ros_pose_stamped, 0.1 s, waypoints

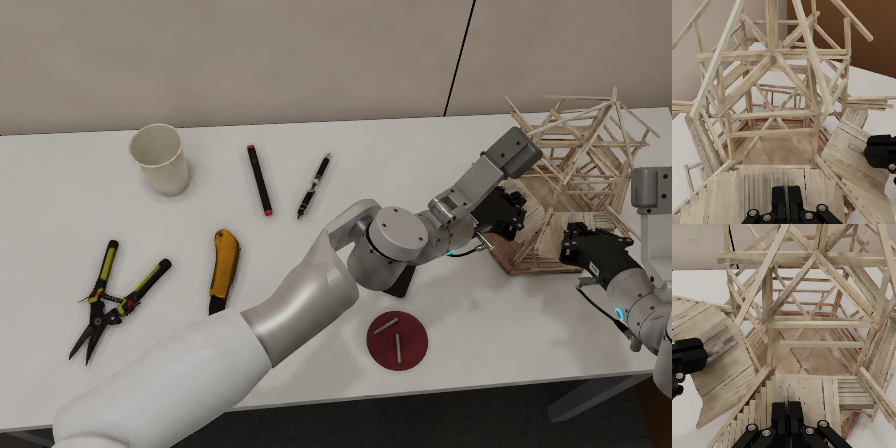R 551 -301 181, 82 8 -57, 10 -100 0, 3. L 593 -229 185, 51 -74 -44, -82 -57 0, 3. Camera 181 21 870, 48 0 -88, 1 -100 1
right_pose: {position: {x: 0.5509, y: -0.3015, z: 0.1812}, orientation: {x: -0.884, y: -0.044, z: -0.465, w: 0.024}}
right_gripper: {position: 0.0031}
left_pose: {position: {x: 0.5927, y: -0.2288, z: 0.1848}, orientation: {x: 0.753, y: -0.392, z: 0.467, w: 0.246}}
left_gripper: {position: 0.0030}

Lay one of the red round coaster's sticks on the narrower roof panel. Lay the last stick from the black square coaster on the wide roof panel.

right_pose: {position: {x: 0.5525, y: -0.3010, z: 0.1814}, orientation: {x: -0.884, y: -0.043, z: -0.466, w: 0.024}}
right_gripper: {position: 0.0000}
left_pose: {position: {x: 0.5938, y: -0.2286, z: 0.1857}, orientation: {x: 0.753, y: -0.393, z: 0.468, w: 0.245}}
left_gripper: {position: 0.0000}
